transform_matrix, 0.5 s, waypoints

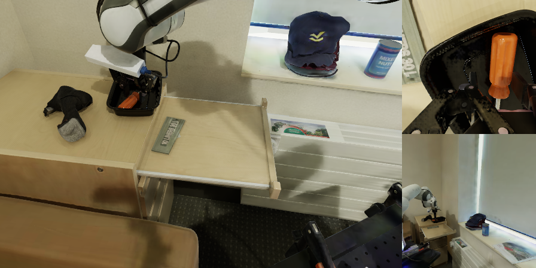R 735 310 43, 10 4 -99, 69 71 10, 47. Camera 72 422 483, 66 -34 -67, -41 -91 5
matrix: -0.712 0.695 0.099 0.735 0.700 0.713 0.039 0.310 -0.044 0.097 -0.994 0.043; gripper: 0.047

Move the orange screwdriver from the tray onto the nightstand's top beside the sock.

matrix: -0.712 0.691 0.125 0.750 0.700 0.712 0.054 0.316 -0.051 0.126 -0.991 0.020
